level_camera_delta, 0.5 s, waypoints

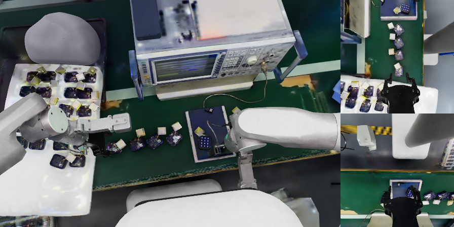R 169 810 159, 0 100 0, -98 0 -18, 70. L -189 785 182, 34 94 6, 18 0 -98, 50. Camera 861, 0 94 33, 100 0 0

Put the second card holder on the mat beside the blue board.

R498524506499502500468 L500500500500500501501
